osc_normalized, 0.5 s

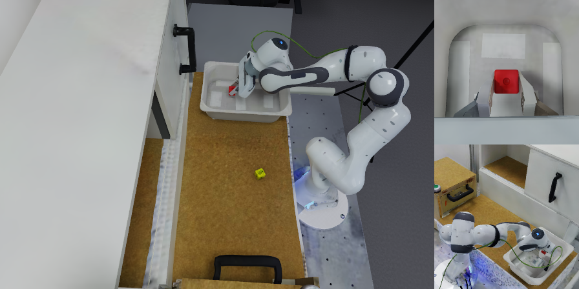R 385 -420 70, 50 2 -86, -2 -100 -3, 33. Camera 452 422 1139, 0 -45 -89, -100 -3 2

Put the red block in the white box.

[-0.003, -0.008, -0.129, 0.006, -0.001, 0.000, -0.46]
